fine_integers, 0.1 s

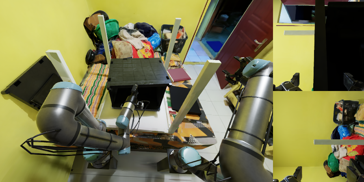R 410 -474 627, 95 31 1, 1 0 -100, 88. L 419 45 369, 97 -25 -5, -5 0 -100, 87. Camera -117 41 974, 64 1 -77, 5 -100 2
40979,-47382,62681,-13391,9659,-9741,8760,41923,4548,36864,-11216,14268,-13802,8717

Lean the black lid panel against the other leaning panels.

40978,-47387,62691,-13405,9670,-9736,8742,43672,4165,36757,-11224,14269,-13813,8760
